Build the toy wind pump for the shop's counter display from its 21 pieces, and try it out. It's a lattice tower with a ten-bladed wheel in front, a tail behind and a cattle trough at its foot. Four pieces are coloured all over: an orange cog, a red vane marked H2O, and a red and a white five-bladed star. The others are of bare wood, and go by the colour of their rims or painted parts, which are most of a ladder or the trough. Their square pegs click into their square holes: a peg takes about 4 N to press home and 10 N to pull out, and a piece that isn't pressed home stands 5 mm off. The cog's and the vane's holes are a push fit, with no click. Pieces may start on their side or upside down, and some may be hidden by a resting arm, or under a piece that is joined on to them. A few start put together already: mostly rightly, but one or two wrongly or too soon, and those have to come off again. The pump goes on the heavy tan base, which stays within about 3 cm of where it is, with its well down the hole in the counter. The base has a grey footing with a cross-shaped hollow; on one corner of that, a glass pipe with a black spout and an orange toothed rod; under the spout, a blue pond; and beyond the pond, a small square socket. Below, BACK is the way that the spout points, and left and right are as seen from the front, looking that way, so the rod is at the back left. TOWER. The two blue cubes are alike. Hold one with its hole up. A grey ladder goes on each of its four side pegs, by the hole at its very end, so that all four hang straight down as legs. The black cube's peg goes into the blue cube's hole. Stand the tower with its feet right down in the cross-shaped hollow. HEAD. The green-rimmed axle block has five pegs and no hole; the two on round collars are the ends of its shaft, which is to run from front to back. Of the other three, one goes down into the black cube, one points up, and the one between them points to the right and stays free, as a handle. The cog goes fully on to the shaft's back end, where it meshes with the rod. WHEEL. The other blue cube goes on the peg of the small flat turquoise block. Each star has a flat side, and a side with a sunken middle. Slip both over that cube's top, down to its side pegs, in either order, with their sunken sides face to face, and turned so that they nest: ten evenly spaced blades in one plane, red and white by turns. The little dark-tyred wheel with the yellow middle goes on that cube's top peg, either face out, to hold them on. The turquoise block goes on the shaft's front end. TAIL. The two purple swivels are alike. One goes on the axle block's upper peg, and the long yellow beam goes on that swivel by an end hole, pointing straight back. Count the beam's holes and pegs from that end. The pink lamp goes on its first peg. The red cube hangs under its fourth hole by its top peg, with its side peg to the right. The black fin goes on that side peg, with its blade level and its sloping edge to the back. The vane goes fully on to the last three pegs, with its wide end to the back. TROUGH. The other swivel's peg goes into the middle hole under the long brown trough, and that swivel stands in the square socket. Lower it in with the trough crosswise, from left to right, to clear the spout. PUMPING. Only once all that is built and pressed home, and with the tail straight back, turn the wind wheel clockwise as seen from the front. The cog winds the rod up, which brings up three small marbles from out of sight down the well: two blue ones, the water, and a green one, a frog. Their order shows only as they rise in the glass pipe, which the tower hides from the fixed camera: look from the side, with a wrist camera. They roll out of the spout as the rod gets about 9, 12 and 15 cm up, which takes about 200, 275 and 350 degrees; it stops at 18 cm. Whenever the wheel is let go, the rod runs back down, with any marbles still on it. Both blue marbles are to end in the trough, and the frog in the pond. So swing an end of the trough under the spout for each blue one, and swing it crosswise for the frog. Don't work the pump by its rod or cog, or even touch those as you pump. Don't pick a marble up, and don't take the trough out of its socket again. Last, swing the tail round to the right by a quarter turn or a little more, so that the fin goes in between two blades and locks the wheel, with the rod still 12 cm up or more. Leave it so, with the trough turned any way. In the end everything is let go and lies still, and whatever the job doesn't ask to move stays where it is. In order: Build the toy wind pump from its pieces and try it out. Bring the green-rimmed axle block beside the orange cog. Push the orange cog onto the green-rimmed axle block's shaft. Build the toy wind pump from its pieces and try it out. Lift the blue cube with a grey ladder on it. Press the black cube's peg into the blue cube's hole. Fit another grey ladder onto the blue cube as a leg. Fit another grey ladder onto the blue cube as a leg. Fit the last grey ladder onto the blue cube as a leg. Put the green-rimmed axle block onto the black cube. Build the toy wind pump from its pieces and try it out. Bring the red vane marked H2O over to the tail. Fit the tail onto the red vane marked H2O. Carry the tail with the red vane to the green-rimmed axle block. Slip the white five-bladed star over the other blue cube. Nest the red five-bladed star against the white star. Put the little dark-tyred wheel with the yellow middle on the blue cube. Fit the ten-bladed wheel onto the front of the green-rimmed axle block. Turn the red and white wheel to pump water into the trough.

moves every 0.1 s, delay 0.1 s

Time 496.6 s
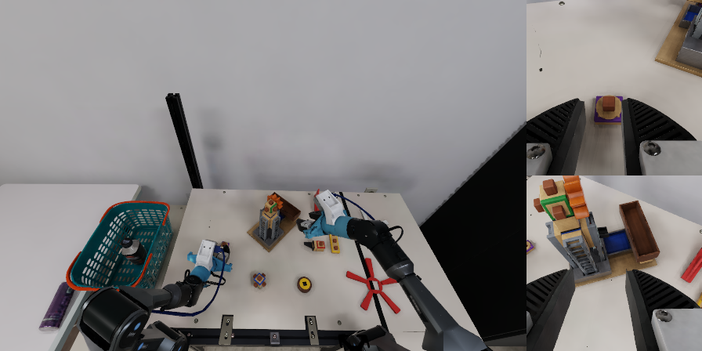C546 R542656354453568556582510557047 L467702350527546585596492474030

L505508509
L504507508
L504507508
L504507508
L504506507
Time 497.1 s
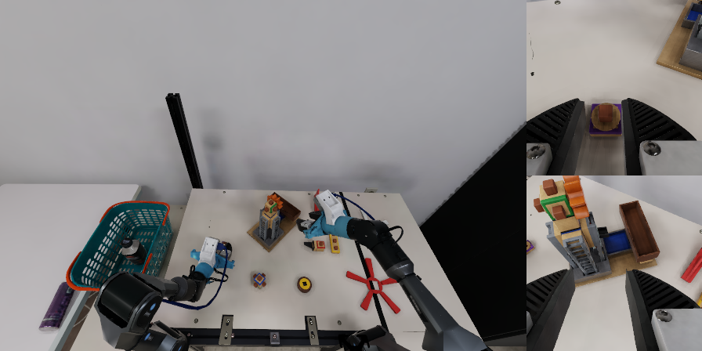C546 R542656354453568556582510557047 L469704354527546585596492474030

L503506505
L502505503
L501504502
L502504501
L502504501
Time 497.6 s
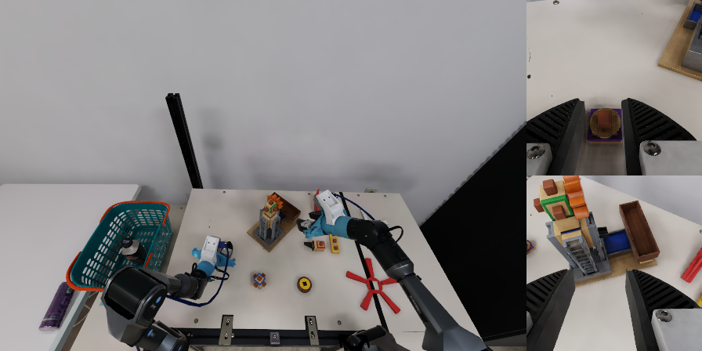C546 R542656354453568556582510557047 L469705355527546585596492474030

L502504501
L502503501
L502503500
L502504500
L502504500
L501504500
L501504500
L502504500
L502504500
L502504500
L501504500
L502504500
L502504500
L502504500
L501504500
L501503500
L502503500
L502504500
L502504500
L502504500
L502503500
L501503500
L501505500
L502506499
L502506499
L502506499
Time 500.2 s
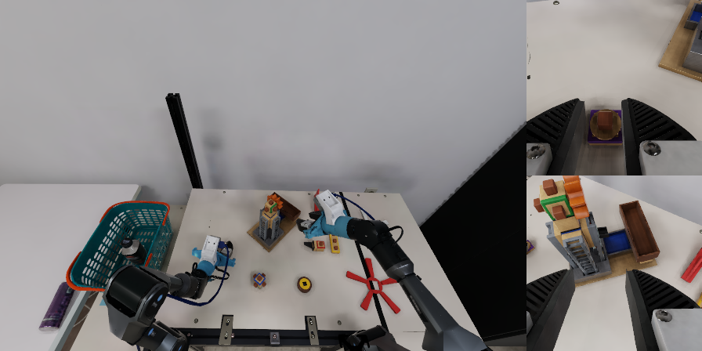C546 R542656354453568556582510557047 L469705355527545585596492474030

L501505499
L501505498
L501505498
L501505499
L501505499
L501505498
L501505498
L501505498
L502505498
L502505498
L501505498
L501505498
L501505499
L501505499
L501505498
L502505498
L502505498
L501505498
L501505498
L501505498
L501505498
L501505498
L501505499
L501506498
L502506498
L501505498
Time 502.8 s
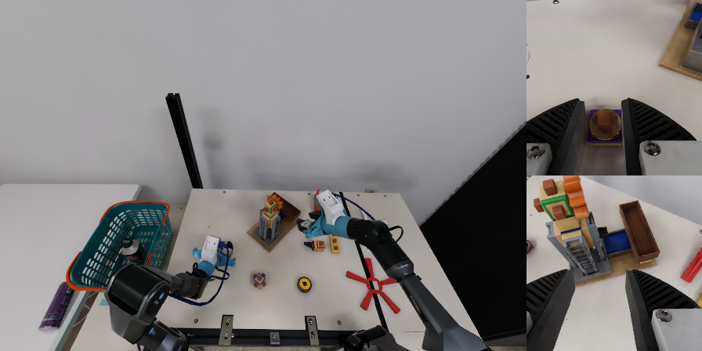C546 R542656354453568556582510557047 L469706356527546585596492474030

L501505498
L501505498
L501505497
L501505497
L501504497
